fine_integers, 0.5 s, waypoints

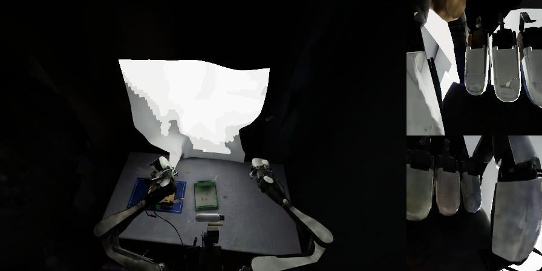R 490 -299 191, 24 59 -77, -93 37 0, 0, tips 44 85 65, 46 59 70, 26 76 6, 41 75 -7, 54 72 -21. L 444 278 287, -3 27 -96, 100 -5 -5, 18, tips 44 -93 68, 44 -48 68, 25 -71 7, 30 -78 -18, 50 -69 -22. Camera -42 23 1209, 64 -3 -77, -3 -100 1
49002,-29939,19147,-14115,20841,5085,0,4366,8471,6497,4552,5928,6990,2599,7568,646,4070,7456,-750,5434,7222,-2126,44443,27843,28699,-21099,-20014,-2461,1762,4365,-9305,6799,4449,-4804,6833,2539,-7109,666,2990,-7775,-1764,5035,-6895,-2174

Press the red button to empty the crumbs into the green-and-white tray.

49006,-29961,19153,-14117,20844,5088,0,4374,8462,6486,4552,5927,6991,2599,7568,647,4070,7456,-750,5434,7222,-2126,44835,28161,27785,-20983,-20107,-2906,0,4310,-9313,6831,4449,-4802,6834,2537,-7109,663,2999,-7779,-1755,5041,-6895,-2168
